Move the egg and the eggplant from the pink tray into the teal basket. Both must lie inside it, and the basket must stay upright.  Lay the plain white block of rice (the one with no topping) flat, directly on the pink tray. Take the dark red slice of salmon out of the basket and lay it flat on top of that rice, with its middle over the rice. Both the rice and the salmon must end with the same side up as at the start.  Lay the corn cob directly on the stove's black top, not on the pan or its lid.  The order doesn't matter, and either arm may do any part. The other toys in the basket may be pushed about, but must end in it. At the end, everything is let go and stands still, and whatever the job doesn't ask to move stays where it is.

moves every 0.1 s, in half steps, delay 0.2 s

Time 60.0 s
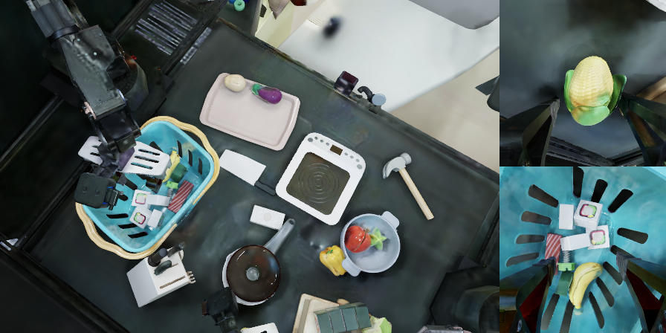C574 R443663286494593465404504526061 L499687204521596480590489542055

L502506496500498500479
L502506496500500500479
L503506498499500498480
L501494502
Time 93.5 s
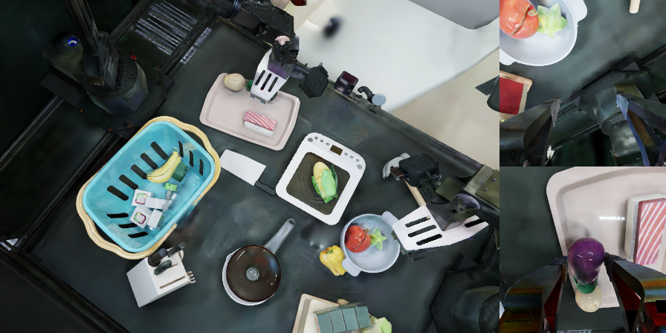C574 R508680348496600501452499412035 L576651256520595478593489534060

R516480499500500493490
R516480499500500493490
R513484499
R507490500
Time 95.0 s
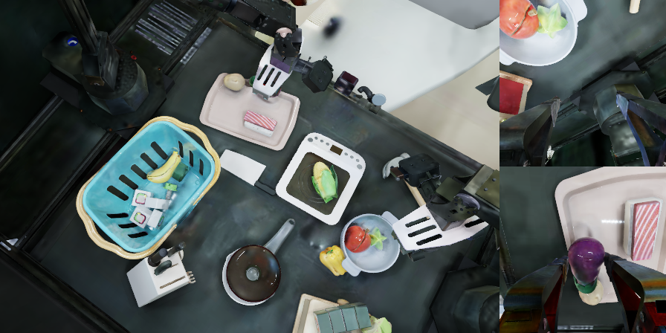C574 R510674348499600501450500413035 L576651256520595478593489534060

R446396433498560489490
R424420406498566489490
R405450394498566494490
R397476390500566496490
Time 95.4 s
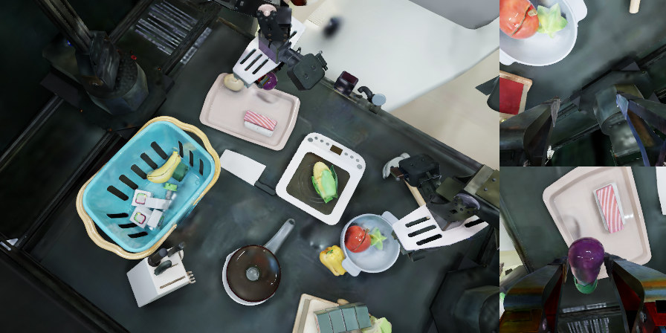C574 R505655341507600500428505431035 L576651256520595478593489534060

R395484389500566496490
R395488389501568494490
R396490391500568493490
R394492392501568494490
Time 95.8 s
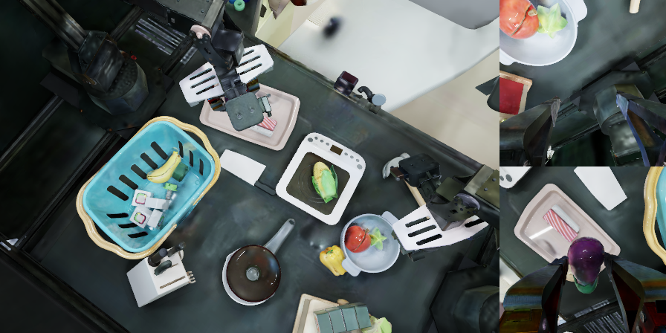C574 R489646321513599495407510465035 L576651256520595478593489534060

R397494393503568493490
R402514397505572492490
R405534402504576491490
R423574423504574491490
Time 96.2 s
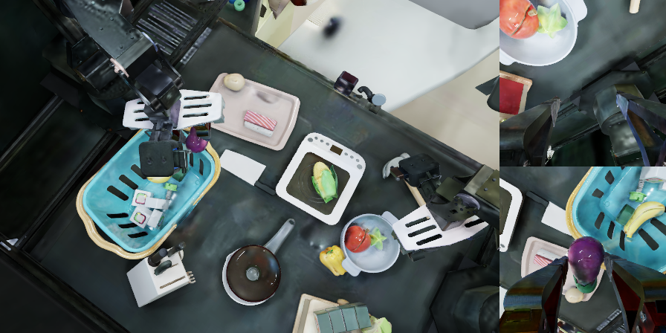C574 R471642301517598487402518506035 L576651256520595478593489534060

R442608442504570491490
R466634469506556494490
R481644488507544496490
R488624500506528498490
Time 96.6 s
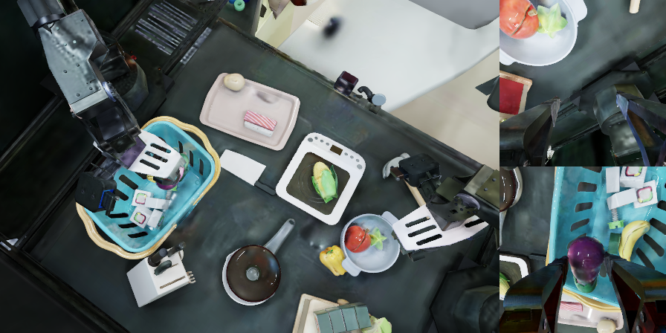C574 R459654286517596478418527551035 L576651256520595478593489534060

R490602506506518501490
R489584509505508504490
R490576511506502506490
R491566513508500505490
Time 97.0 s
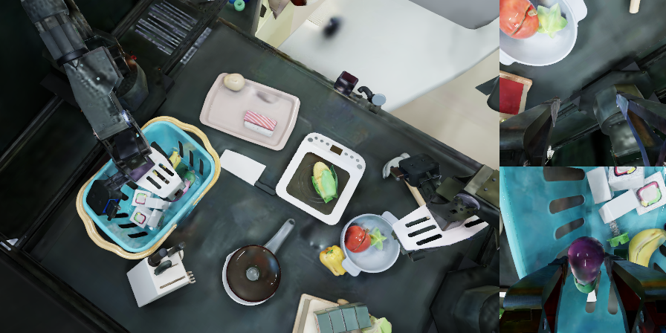C574 R458669285517595475427529562035 L576651256520595478593489534060

R492558514507500503490
R492542514507500503490
R491532515506500506490
R491526515508500505490
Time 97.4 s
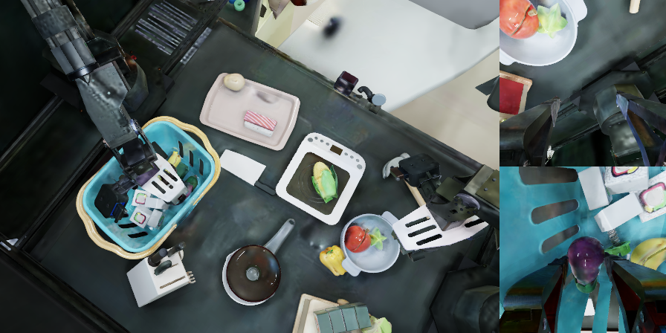C574 R458676284516595475427529562035 L576651256520595478593489534060

R491524515508500505490
R491524515508500505514
R491522515506500506514
R493518511505500504510
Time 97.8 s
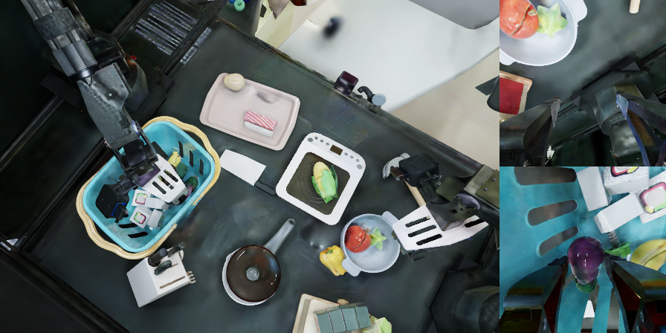C574 R458677285516596475427528563037 L576651256520595478593489534060

R497510507
R499504503
R499502503
hold
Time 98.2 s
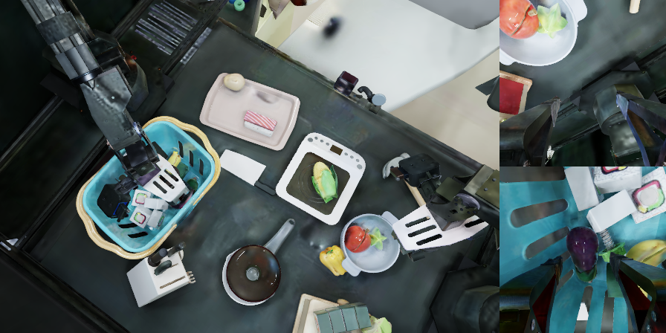C574 R457679286514596477427526563048 L576651256520595478593489534060

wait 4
R498486501
R498470501
R501446497
R505424490
R507408489494492499500
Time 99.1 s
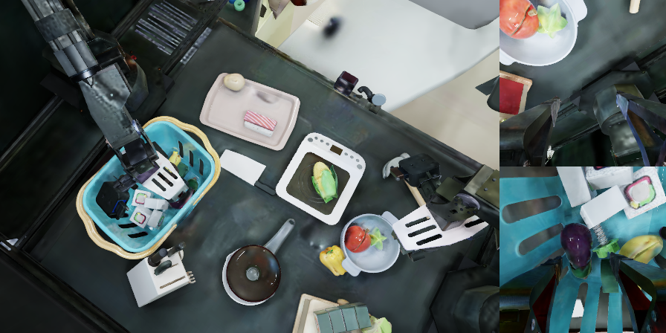C574 R456677288513597480426523564048 L576651256520595478593489534060

R508400490494484499500
R519394514497466502500
R528388537496452505500
R544412577498438508500
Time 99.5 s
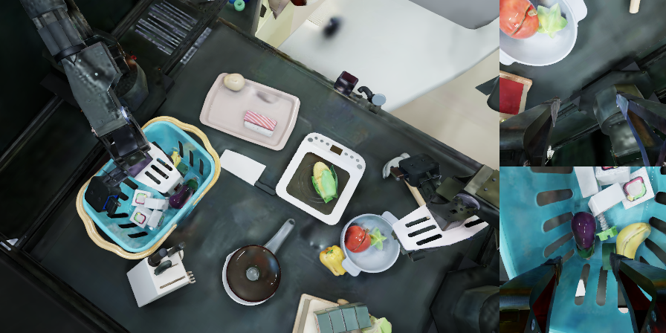C574 R457662289514597482420522556048 L576651256520595478593489534060

R555436602498430508500
R561460620498426508500
R563472623496426509500
R561480627498424511510
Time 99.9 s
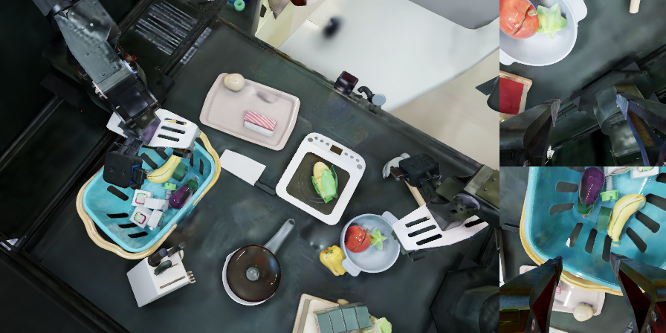C574 R464652304514598488405517525048 L576651256520595478593489534060

R561484630500424512510
R561482627499424510506
R564484628499424510500
R562500617499422510500
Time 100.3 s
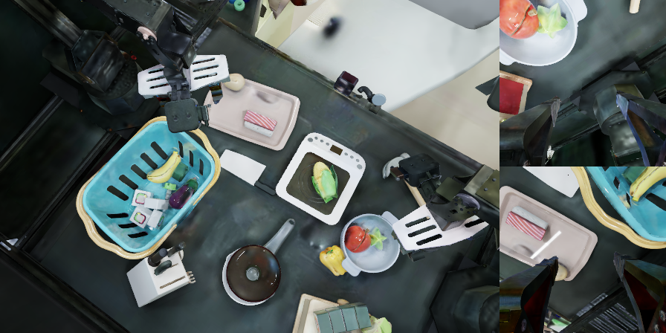C574 R475650331510599495404508473057 L576651256520595478593489534060

R559516609501422509500
R548550588501424509500
R544578574503426508500
R531592545503442508500
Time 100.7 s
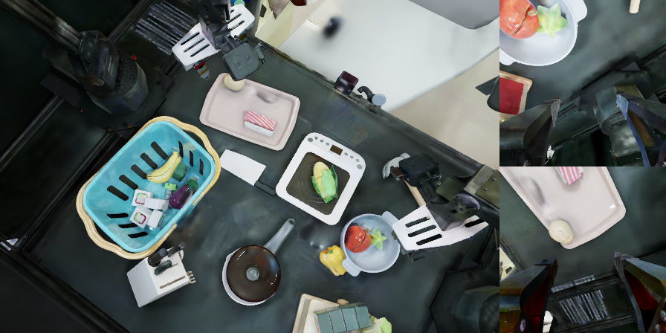C574 R484655351503600499428501430057 L576651256520595478593489534060

R516598525502456506500
R507572507502474503500
R504548502501486502500
R503522501500494500500
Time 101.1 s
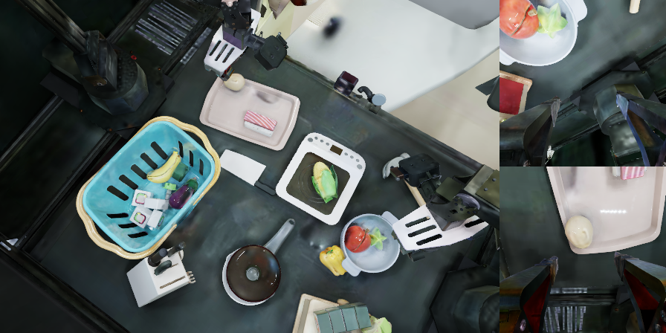C574 R487669356498600500451500413057 L576651256520595478593489534060

R503508501
hold
hold
hold
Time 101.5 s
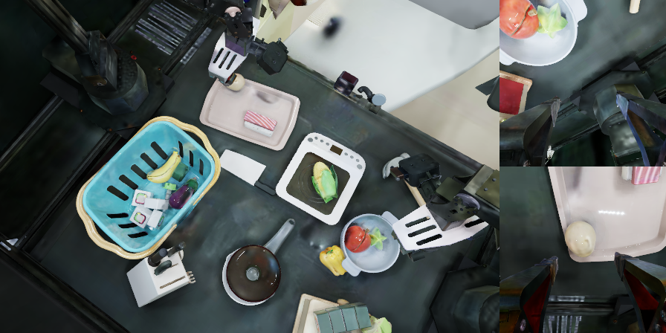C574 R487674357498600501454499411057 L576651256520595478593489534060

R502512503501498497500
R502526506
R500540504
R501550502
R500546500
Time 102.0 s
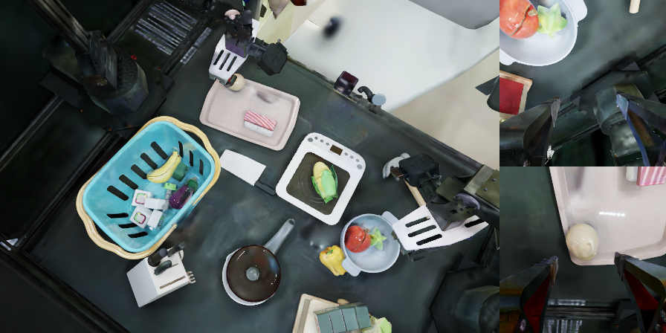C574 R488678357498600501455500411057 L576651256520595478593489534060

R500538500
R502520499
R502510499
hold
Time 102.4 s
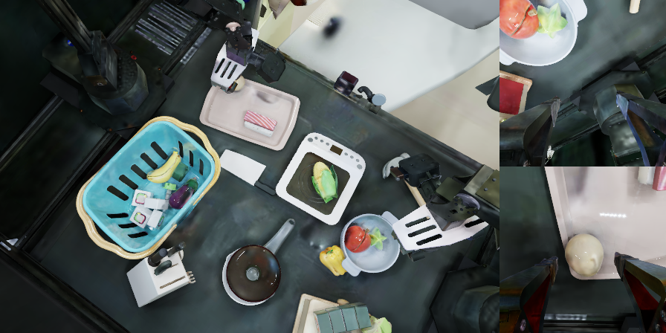C574 R488684357499600501455500411057 L576651256520595478593489534060

hold
R499500498502500499467
R497500499502500499467
R499498498502500499479
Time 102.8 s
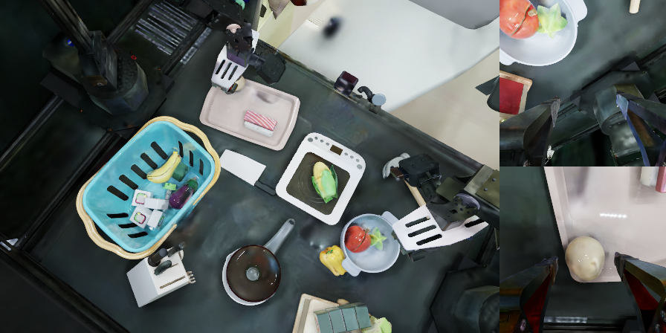C574 R488685357499600501455500411051 L576651256520595478593489534060

R502498499501500497485
R502498499499500498485
R500498500500500500485
R500486500
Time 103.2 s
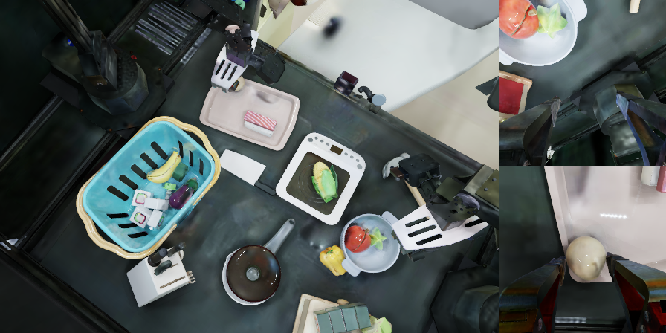C574 R487685357499600501456501410040 L576651256520595478593489534060

R500476500
R504460500
R509448499
R513460499
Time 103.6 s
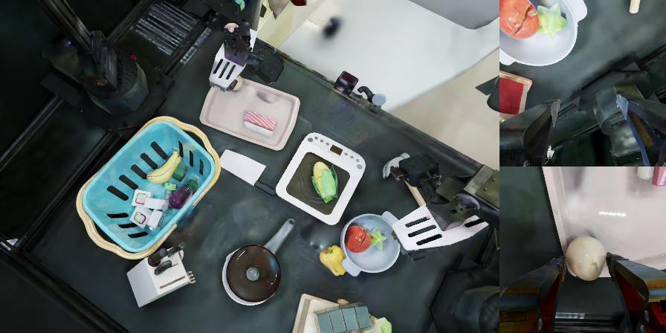C574 R486683357497600501456500410040 L576651256520595478593489534060

R514476500
R515488502
R515488502
R515488502
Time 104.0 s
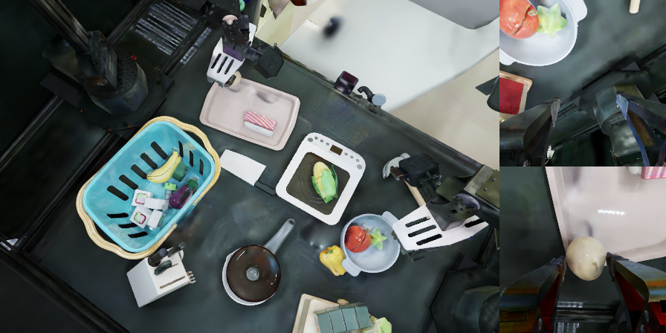C574 R486679357497600501456500410040 L576651256520595478593489534060

R510492501
R506496501
R504498500
hold
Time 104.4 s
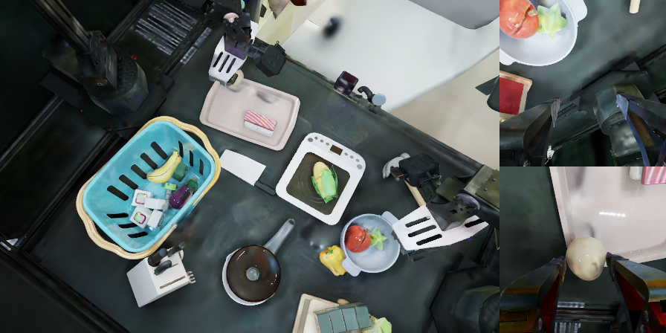C574 R487678357499600501456500410040 L576651256520595478593489534060

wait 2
R500484500
R500468500
R499428498
R498396497
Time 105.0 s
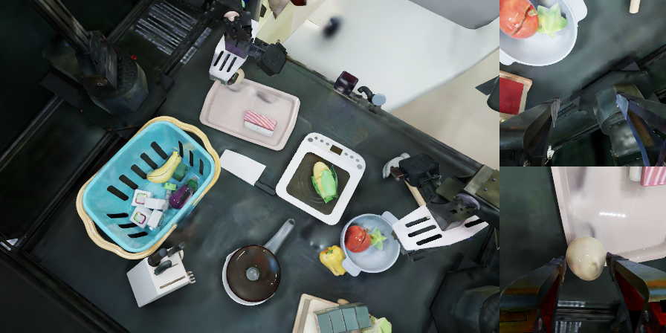C574 R487676357499600501456500410040 L576651256520595478593489534060

R485378476500504500490
R472372456
R452400419
R437430393500506500490
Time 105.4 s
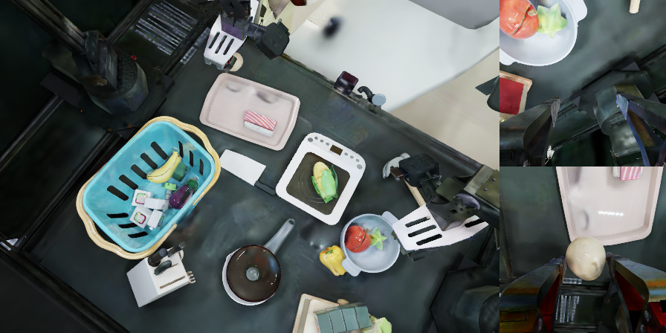C574 R486655354499600501456501410040 L576651256520595478593489534060

R428468375500508500490
R421492370501508502490
R415510369500508504490
R413516370503508505490
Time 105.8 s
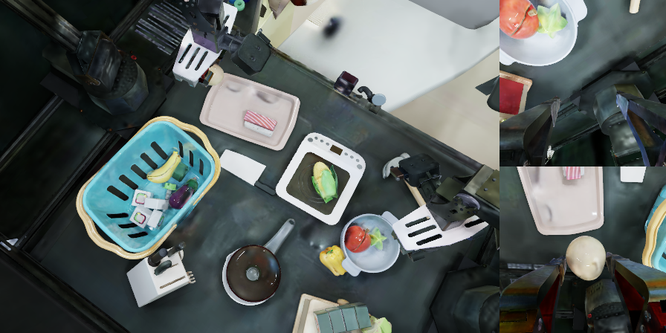C574 R477645336501600501455501411040 L576651256520595478593489534060

R413518373503506505490
R414518372502506503490
R420538378504508502490
R428554382504508502490
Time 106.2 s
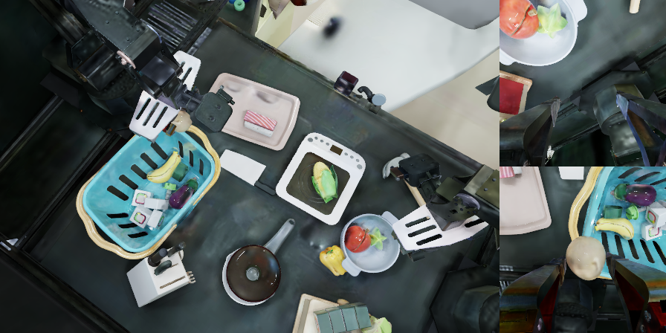C574 R459647309500600501453501412040 L576651256520595478593489534060

R448586410503506501490
R465610433
R482612468
R490598495
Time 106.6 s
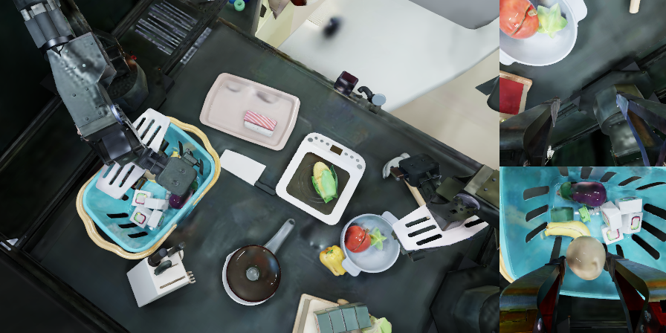C574 R450656292501600500451500413040 L576651256520595478593489534060

R495580508
R495570510
R496560512
R496552512
